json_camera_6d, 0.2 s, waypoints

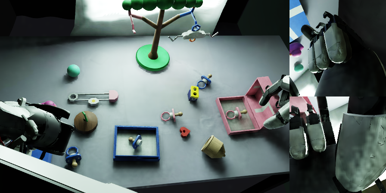R 343 45 692, -64 51 57, -22 59 -78, 72, tips 11 120 79, 11 22 86, 21 74 13, 40 72 5, 56 71 -7. L -310 112 629, 1 35 94, -90 -41 16, 34, tips 25 -99 79, 27 -40 81, 20 -73 15, 36 -72 4, 53 -71 -8. Camera 702, 11 -55 -83
{"right": {"position": [0.343, 0.045, 0.692], "rotation": [0.737, 0.622, 0.263, -0.222, 0.591, -0.776], "gripper": 0.072, "thumb": [0.011, 0.120, 0.079], "index": [0.011, 0.022, 0.086], "middle": [0.021, 0.074, 0.013], "ring": [0.040, 0.072, 0.005], "little": [0.056, 0.071, -0.007]}, "left": {"position": [-0.310, 0.112, 0.629], "rotation": [-0.441, 0.842, -0.311, -0.898, -0.411, 0.159], "gripper": 0.034, "thumb": [0.025, -0.099, 0.079], "index": [0.027, -0.040, 0.081], "middle": [0.020, -0.073, 0.015], "ring": [0.036, -0.072, 0.004], "little": [0.053, -0.071, -0.008]}}

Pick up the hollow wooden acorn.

{"right": {"position": [0.307, 0.066, 0.693], "rotation": [0.756, 0.641, 0.135, -0.310, 0.531, -0.789], "gripper": 0.079, "thumb": [0.011, 0.119, 0.079], "index": [0.011, 0.023, 0.086], "middle": [0.021, 0.074, 0.013], "ring": [0.040, 0.072, 0.005], "little": [0.056, 0.071, -0.007]}, "left": {"position": [-0.311, 0.111, 0.627], "rotation": [-0.439, 0.843, -0.311, -0.898, -0.414, 0.146], "gripper": 0.040, "thumb": [0.026, -0.099, 0.079], "index": [0.027, -0.040, 0.081], "middle": [0.020, -0.073, 0.015], "ring": [0.036, -0.072, 0.004], "little": [0.053, -0.071, -0.008]}}
